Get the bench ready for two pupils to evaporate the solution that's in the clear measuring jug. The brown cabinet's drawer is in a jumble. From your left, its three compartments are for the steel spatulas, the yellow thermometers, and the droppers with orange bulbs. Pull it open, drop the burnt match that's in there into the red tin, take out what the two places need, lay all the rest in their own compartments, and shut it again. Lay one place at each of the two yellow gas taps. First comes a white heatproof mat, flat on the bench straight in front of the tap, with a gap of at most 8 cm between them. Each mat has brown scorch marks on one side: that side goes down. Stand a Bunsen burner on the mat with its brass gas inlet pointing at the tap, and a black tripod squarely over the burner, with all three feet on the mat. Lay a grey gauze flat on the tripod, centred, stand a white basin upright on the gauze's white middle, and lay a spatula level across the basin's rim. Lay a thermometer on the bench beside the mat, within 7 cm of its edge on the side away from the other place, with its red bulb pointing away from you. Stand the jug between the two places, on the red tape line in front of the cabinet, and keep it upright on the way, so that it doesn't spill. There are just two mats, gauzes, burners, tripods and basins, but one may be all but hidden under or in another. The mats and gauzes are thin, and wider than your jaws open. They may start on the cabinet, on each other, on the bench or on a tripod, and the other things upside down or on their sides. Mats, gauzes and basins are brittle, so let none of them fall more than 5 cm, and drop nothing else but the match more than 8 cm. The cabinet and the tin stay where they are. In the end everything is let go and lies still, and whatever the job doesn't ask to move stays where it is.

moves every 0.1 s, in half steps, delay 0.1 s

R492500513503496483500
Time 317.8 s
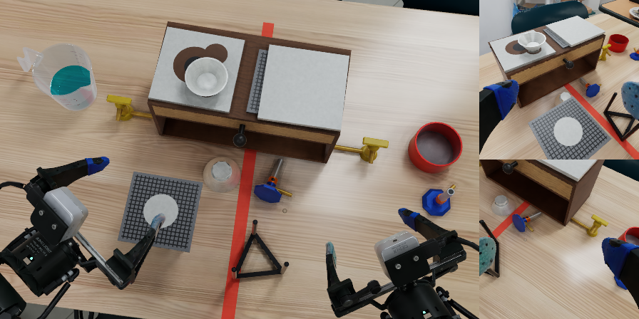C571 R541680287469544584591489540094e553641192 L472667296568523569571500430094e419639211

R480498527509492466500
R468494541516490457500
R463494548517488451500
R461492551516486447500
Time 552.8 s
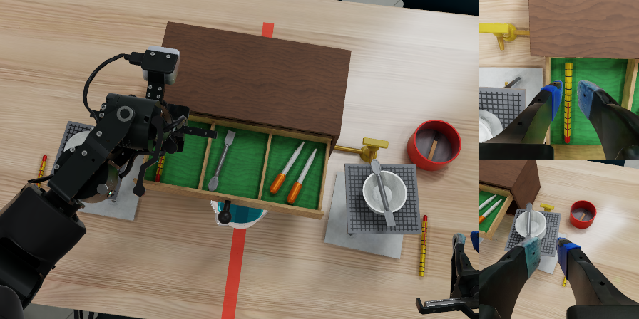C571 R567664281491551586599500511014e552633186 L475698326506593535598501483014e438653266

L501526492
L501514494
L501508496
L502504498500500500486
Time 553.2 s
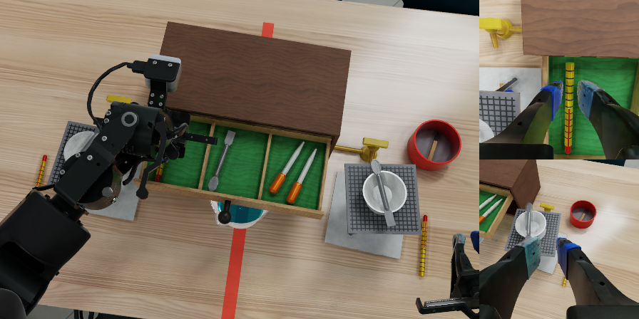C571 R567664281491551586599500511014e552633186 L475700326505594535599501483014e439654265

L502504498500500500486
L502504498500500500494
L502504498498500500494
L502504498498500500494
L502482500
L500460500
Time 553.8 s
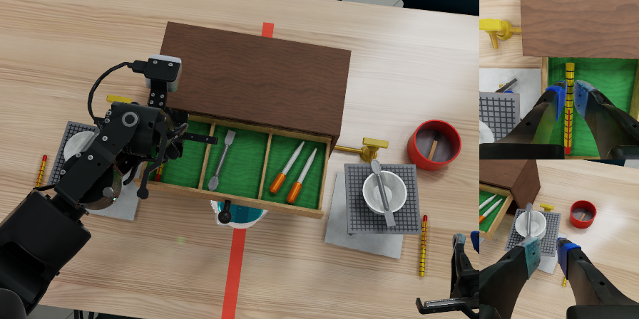C571 R567664281491551586599500511014e552633186 L475700325505594534599501483006e439654266

L501446504
L500442510
L499464508e501498506
L497480509
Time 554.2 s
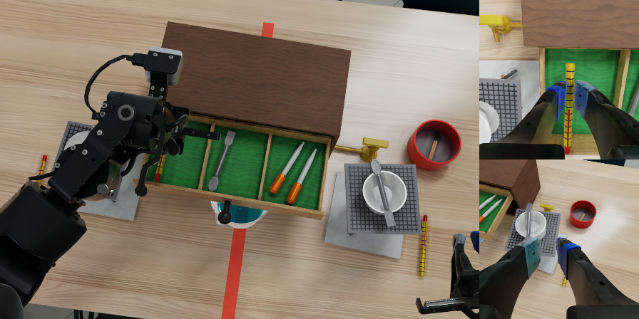C571 R567664281491551586599500511014e552633186 L476693325505594533598501482006e438652267

L499490506
L501494504
L499494504
L499494504
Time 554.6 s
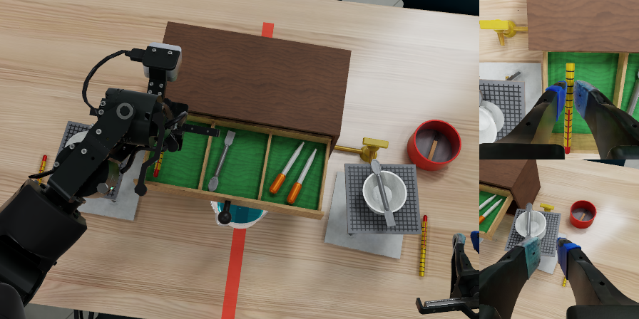C571 R567664281491551586599500511013e552633186 L476692325506594533598500482006e438652267

L498494502
L498496502
hold
hold
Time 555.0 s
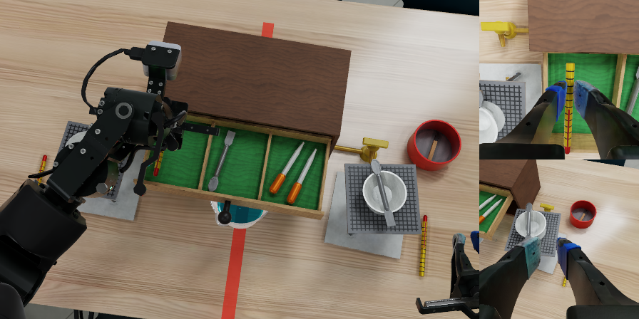C571 R567664281491551586599500511013e552633186 L476691325506594534598500482006e439653267

hold
L530484495498500490494
L559468491497500480494
L597474485497502466494
L617486484496502460494
L606524482493500465494
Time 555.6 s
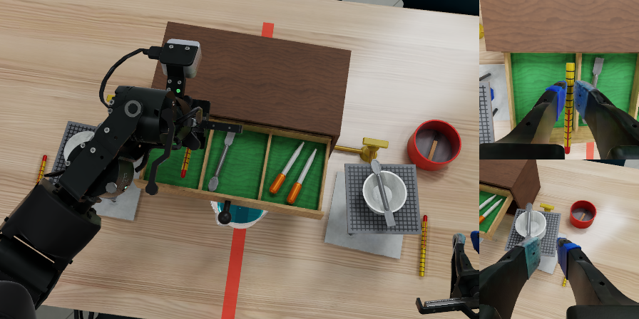C571 R567664281491551586599500511013e552633186 L493686323525591533596481481006e445654267

L588560480489498469494
L544570483492498485494
L509560491493498497494
L499538496
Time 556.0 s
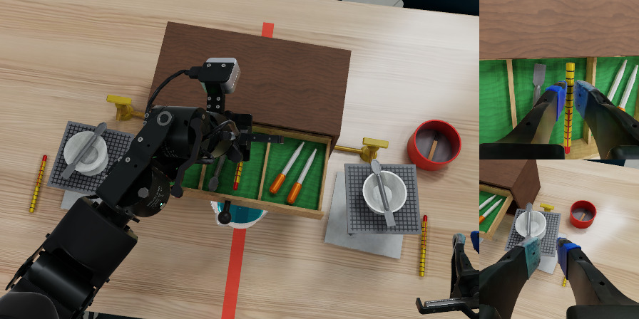C571 R567664281491551586599500511013e552633186 L504697321536588529593468482006e452657263

L499526496
L504514497498500498514
L502508498498500498508
L502504498
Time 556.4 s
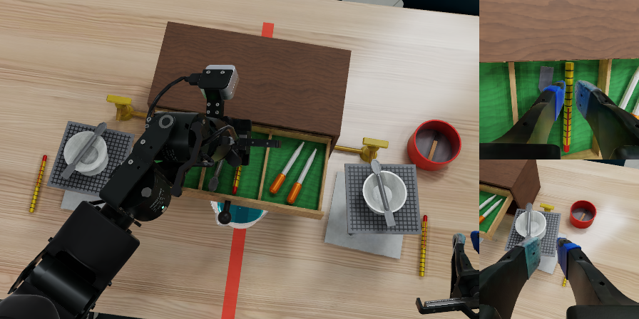C571 R567664281491551586599500511013e552633186 L504699321537588529593466483015e452658263

L500506498
L500504498
L500504498
L498504498
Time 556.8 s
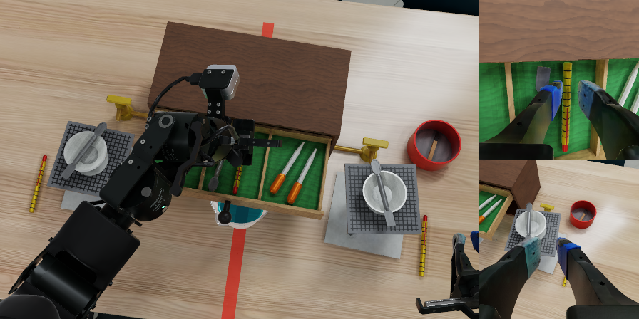C571 R567664281491551586599500511013e552633186 L504699321537588529593466483014e452658263

L498478498
L500454498
L504438501
L503436508506500499500
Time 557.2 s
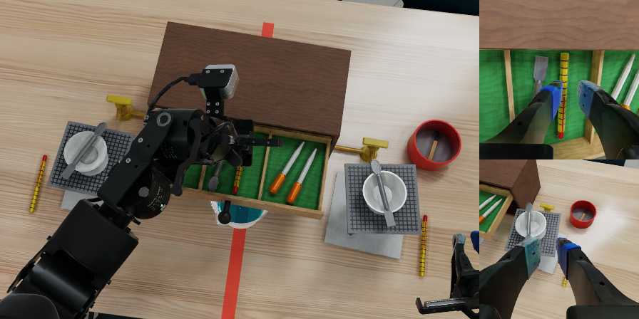C571 R567664281491551586599500511013e552633186 L504694320537589526593466485014e452657264

L503462506
L503482504
L502494500
L502494500
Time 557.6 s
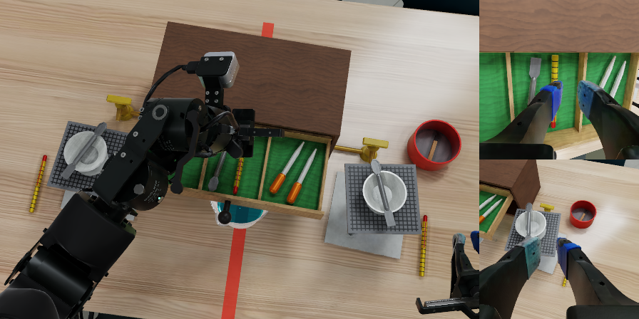C571 R567664281491551586599500511013e552633186 L504690320537589527593466485014e452656265

L502494500
L502494502
L500496500
L500496500
hold
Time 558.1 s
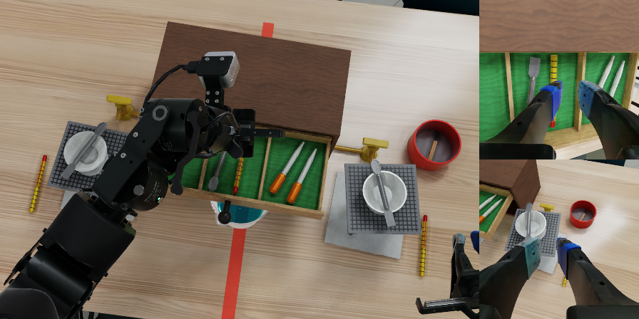C571 R567664281491551586599500511013e552633186 L504689320537589528593466484014e451656265

hold
hold
L490492500512506512500
L479486497522512523500
L477480493529516532500
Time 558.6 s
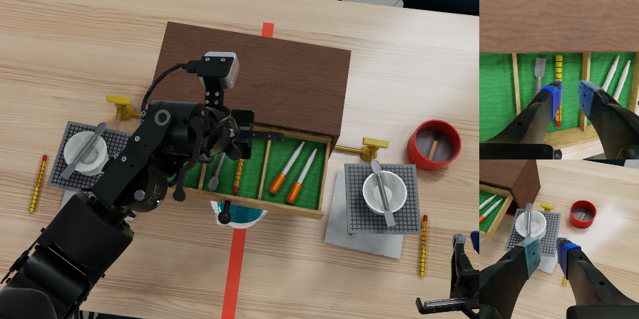C571 R567664281491551586599500511013e552633186 L502688320531589533594476478014e449656265

L470478492534518537500
L483502493524514525500
L491528495514508512500e504514471
L495528497505504505500e510514474
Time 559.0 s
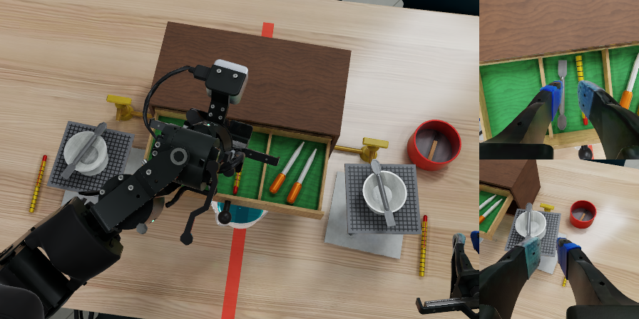C571 R567664281491551586599500511013e552633186 L497687321517585550594501467014e446656265

L500518490
hold
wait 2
L504524501498498500500
L507548503
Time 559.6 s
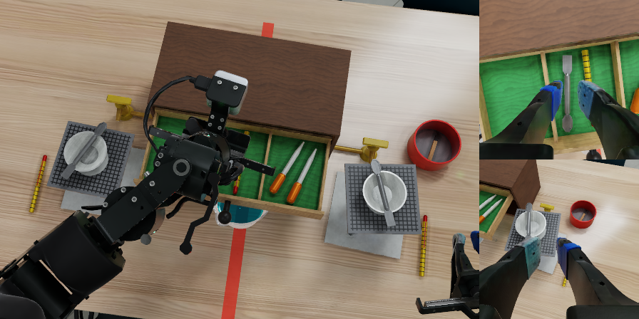C571 R567664281491551586599500511013e552633186 L498690320517585549594501467014e447657262

L504554499496498501500
L501552494494498501500
L501536494e517510479
L499528492e513510480
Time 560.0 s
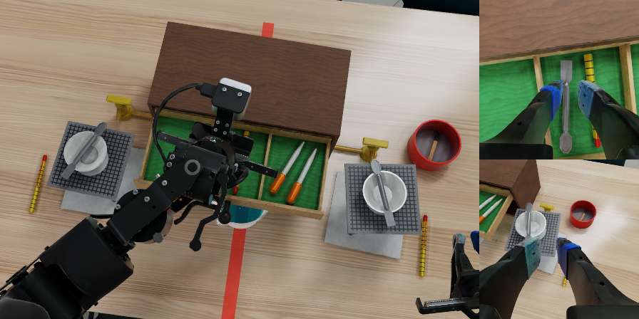C571 R567664281491551586599500511013e552633186 L498699320516586548595501467014e449659260

L499516494
L497510494
L499506494498498500486
L499504496498500500486
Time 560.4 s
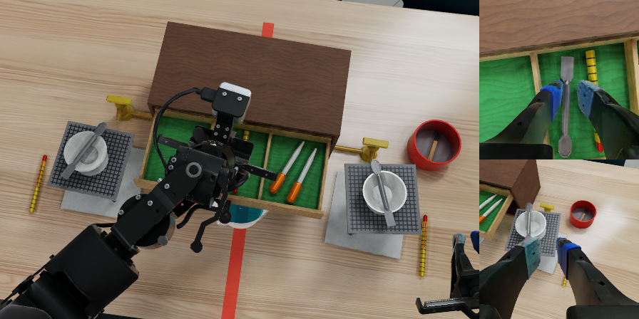C571 R567664281491551586599500511013e552633186 L498700320516586549595501468007e450659258

L499506494498500500494
L499504496498500500494
L499504496498500500494
L499482496
L499460496
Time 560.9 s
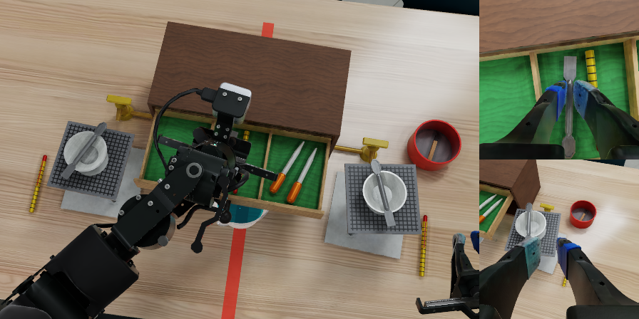C571 R567664281491551586599500511013e552633186 L498700319515587547595501468006e450659258

L503446504
L501444506
L501464506
L501482508
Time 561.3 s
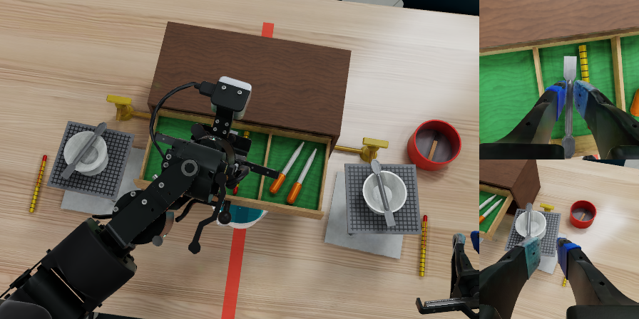C571 R567664281491551586599500511013e552633186 L499692318516587546595499468006e450659260

L499494506
L501494506
L501494506
L501496504
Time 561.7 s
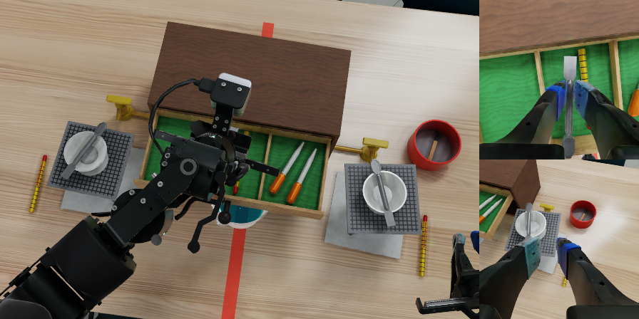C571 R567664281491551586599500511013e552633186 L498692319516587547595500468006e449658260

hold
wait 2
L469478507500492500494
L440456515500484500494
L419496527504478499494
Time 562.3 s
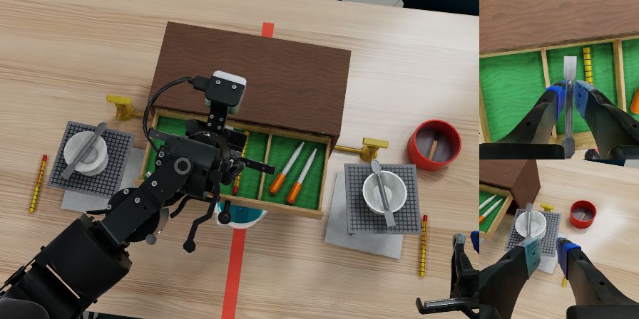C571 R567664281491551586599500511013e552633186 L492688320513587547596500473006e447658259

L413548528504476499494e479512459
L442578503494484501494e499516456
L476576491492494501494
L501550494
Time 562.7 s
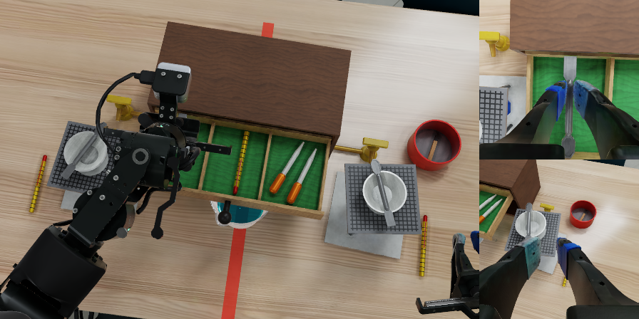C571 R567664281491551586599500511013e552633186 L481697324507586551599501484006e444659256

L501534494
L503520493496500499514
L503512493496500499508
L503508493
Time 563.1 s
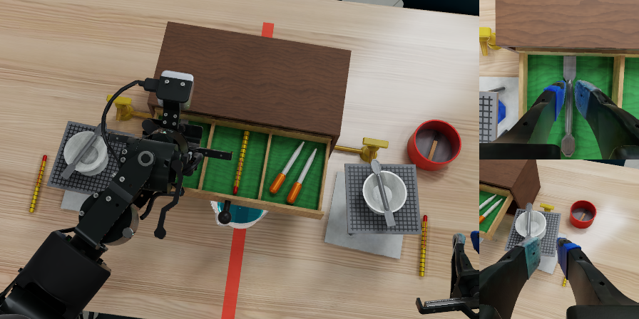C571 R567664281491551586599500511013e552633186 L481700325507586551599502484015e445660255

L501506494
L501506496
L501506496
L501506496
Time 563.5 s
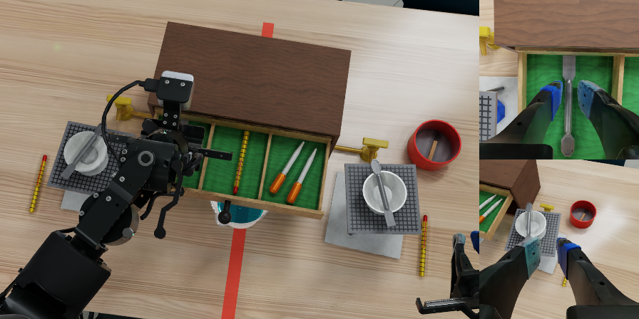C571 R567664281491551586599500511013e552633186 L481700324507586550599501484014e445660255

L501478496
L502452498
L503438506e505498507
L498438510506500501500e507498509
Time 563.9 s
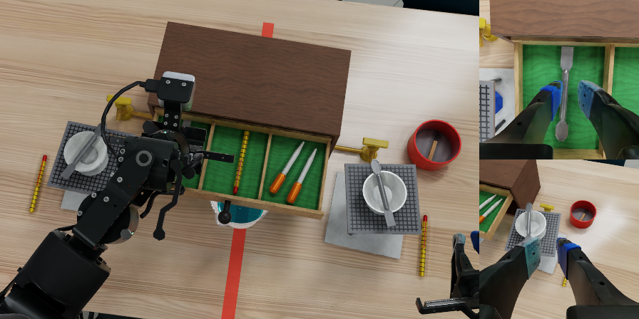C571 R567664281491551586599500511013e552633186 L481695323507588548599501484014e445660255

L501462506
L503482506
L501494504
L501494504
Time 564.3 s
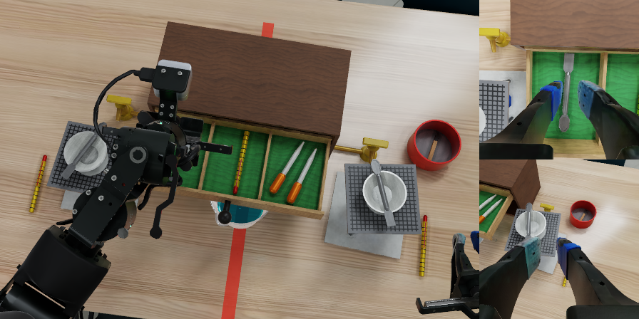C571 R567664281491551586599500511013e552633186 L481691323507587548599501484014e445659256

L501494504
L501494504
L500496502
hold
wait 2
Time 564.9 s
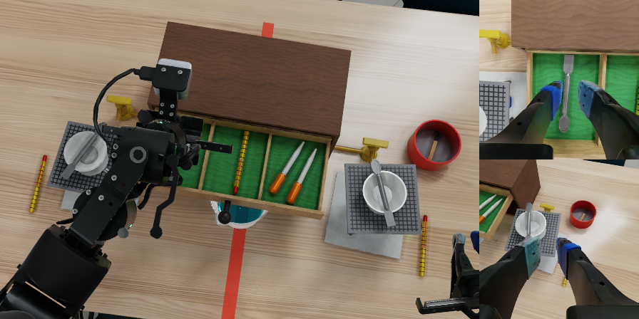C571 R567664281491551586599500511013e552633186 L481691323508587549599501484014e444660254

hold
L504470485508502499495
L507440469516506500495
L519456428534514495500
L530486390545522491500
L532528370538524486500e458482318
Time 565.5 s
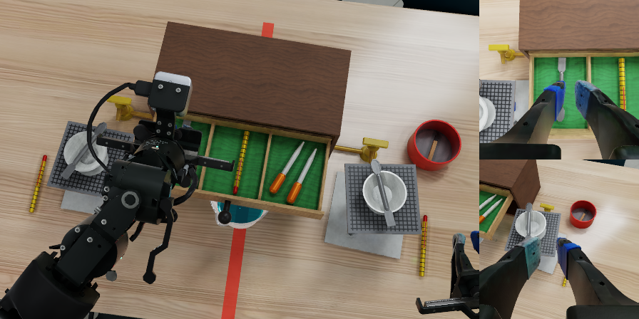C571 R567664281491551586599500511013e552633186 L484682312515572568597503476009e440659242

L528540382538522482500e466456331
L514582423517512489491
L503614465502506498491
L502584514
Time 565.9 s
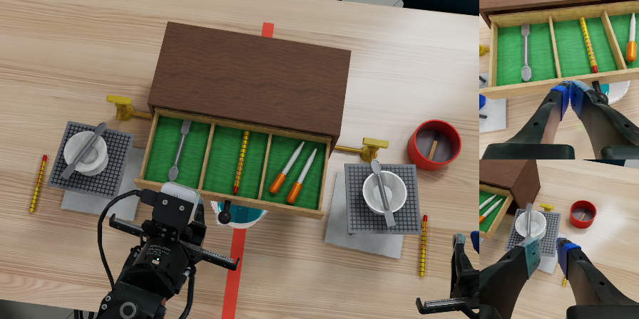C571 R567664281491551586599500511013e552633186 L489693297529555578594499466000e436656221

L502544540494498503500e530520526
L509506571e535526543
L510502577
L510502579
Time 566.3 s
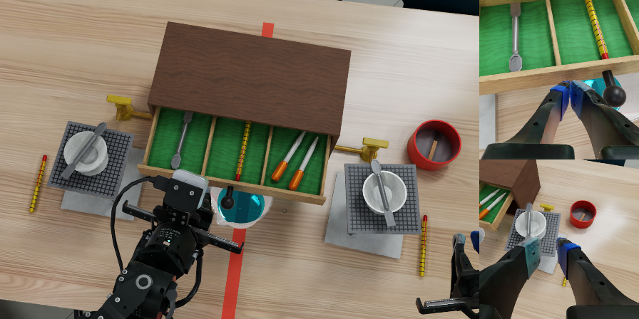C571 R567664281491551586599500511013e552633186 L491699308528557577594500466000e441659228

L510502579
L508502578
L507502574
L504502554
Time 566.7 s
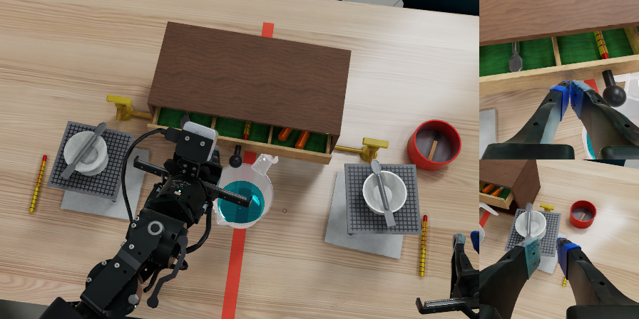C571 R567664281491551586599500511013e552633186 L493699323528557577594500466000e446662239

L501502534
L499504522
L499504520e496498525
L498504512e493498517
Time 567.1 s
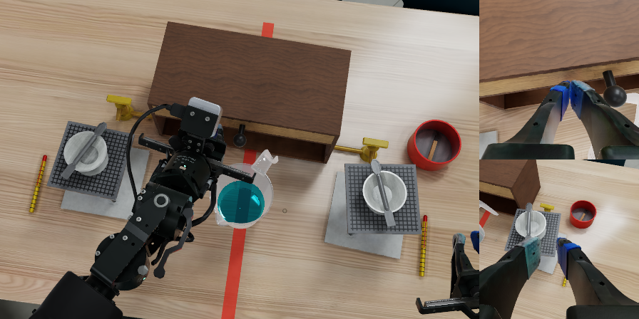C571 R567664281491551586599500511013e552633186 L494699328528558576594498466000e448662244

L498496512
L498494510
L498494510
L498494510
L498494510
L498494510
L498494510
L498494510
L498494510
L498494510
L498494510
L498494510
L492484487504500501514
L489476465504500501511
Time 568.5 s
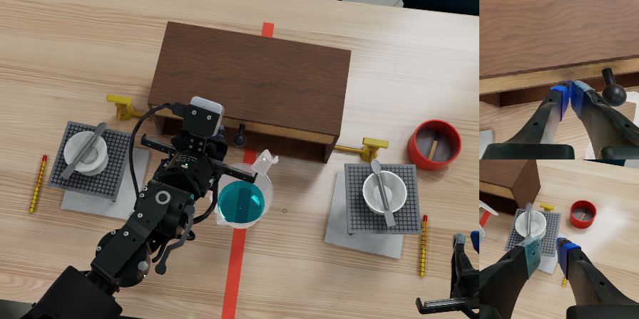C571 R567664281491551586599500511013e552633186 L494699328528558576594499466004e446662244

L489476455504500499516
L494490448500500498509
L495494470500500500505
L498500488
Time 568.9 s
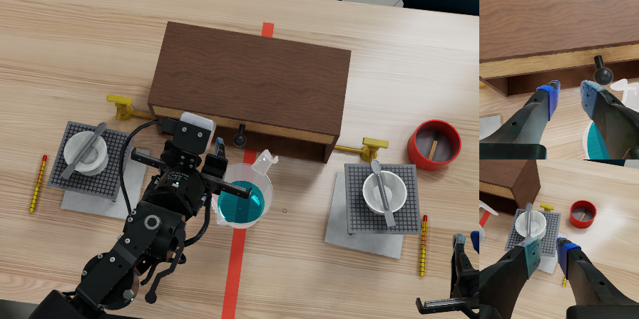C571 R567664281491551586599500511013e552633186 L492695321528556578594499466019e443661239

L497502496
hold
hold
L498504498
hold
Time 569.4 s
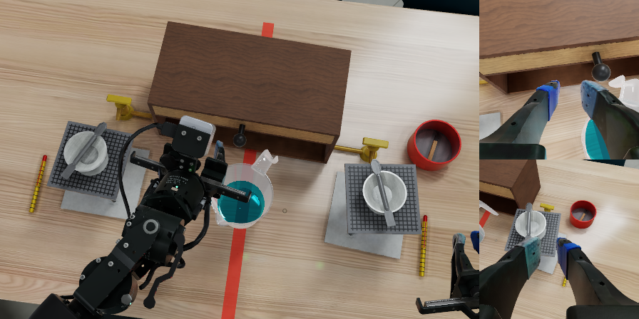C571 R567664281491551586599500511013e552633186 L492694321528556578594499466019e442661238

hold
R500500500500500500519 L470486490498500500505
R500500500500500500519 L440468481500500500505
R500500500500500500529 L411450473502500500508
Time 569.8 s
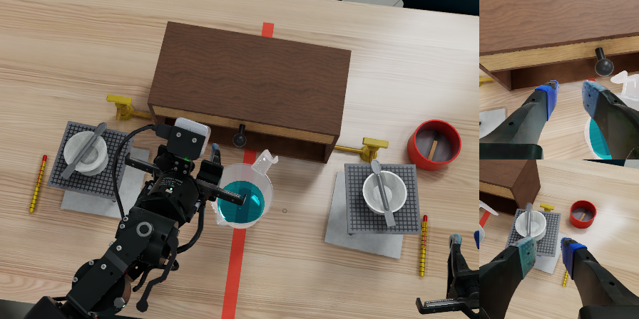C571 R567664281491551586599500511030e552633186 L486692318528557578594500466024e437659235

R500500500500500500520 L398442469502500498506
R500500500500500500529 L392436468502500500510
R500500500500500500521e510486496 L394434468502500500507
R502500500500500500510e512482496 L396434468504502499510
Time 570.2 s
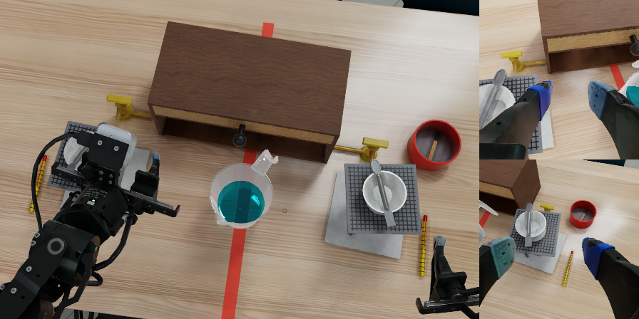C571 R567664281491550586599500511068e553633186 L464681311528557577594499467035e421648226

L394436468504502501507
L394438466506504501519
L394438468510508500516
L413454473508508501520
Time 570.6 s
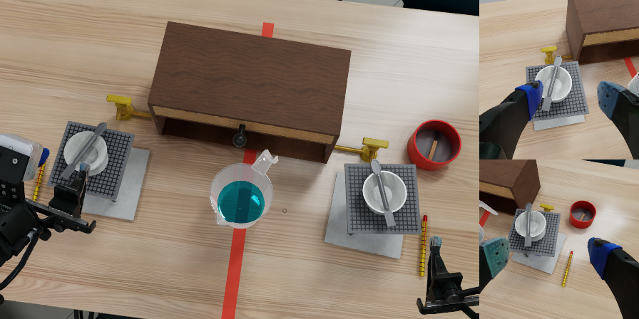C571 R567664281491551586599500511069e554632186 L444668305533553578592499461056e412632214

L426470481508504499513
L460486488504502497507e515498477
L479496497e511508490
L496500501
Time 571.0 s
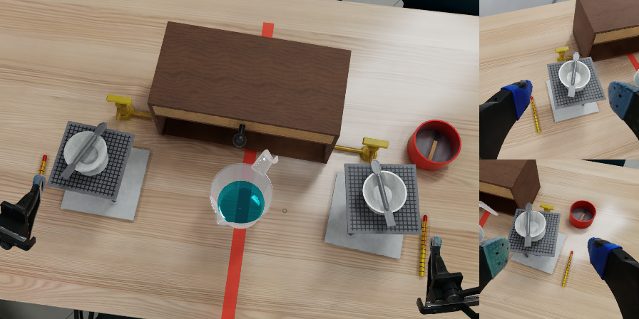C571 R567664281491551586599500511069e554631186 L436665302535551578591500459069e413627208

L496498503
L496500501
L496500501
hold
